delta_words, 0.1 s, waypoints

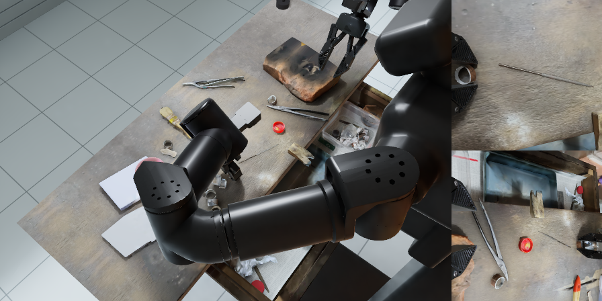R 295 896 866, -40 76 -51, -79 1 62, 41. L 12 1010 596, 18 97 16, 67 0 -74, 25. Camera 1026, 0 83 55, 100 0 0

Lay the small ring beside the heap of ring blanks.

R up 1 tipaway 1 open 2 L right 0 tipaway 0 open 9
